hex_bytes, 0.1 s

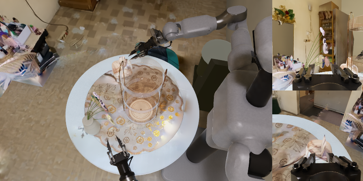R -40 975 812, -80 58 -18, -29 -11 95, 27. L -117 897 265, -41 -3 91, 91 -1 41, 40. Camera 1140, 0 86 50, 100 0 0

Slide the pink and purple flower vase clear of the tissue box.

8078037FA800800800AF472173F8507DC83380A8AE
